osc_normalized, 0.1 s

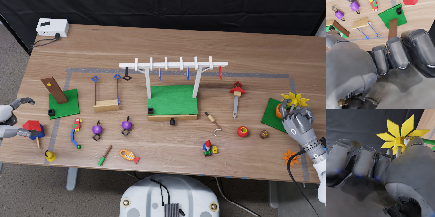R 535 -443 170, 95 -29 -12, -31 -79 -52, 35, tips -48 -143 236, -44 -185 236, -20 -146 137, 1 -146 132, 19 -154 122. L 370 471 279, 16 -51 -85, 93 37 -5, 96, tips -48 118 233, -51 231 232, -8 146 136, 12 148 131, 31 153 121. Camera 26 25 1133, 43 2 -90, 5 -100 0

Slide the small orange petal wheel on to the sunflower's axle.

[-0.089, 0.025, 0.009, 0.005, 0.005, -0.002, 0.21, 0.000, 0.000, 0.000, 0.000, 0.000, 0.000, 0.000, 0.000, 0.000, 0.000, 0.000, 0.000, 0.000, 0.000, 0.000, 0.000, 0.000, 0.000, 0.000, 0.000, 0.000, -1.00, 0.000, 0.000, 0.000, 0.000, 0.000, 0.000, 0.000, 0.000, 0.000, 0.000, 0.000, 0.000, 0.000, 0.000, 0.000]
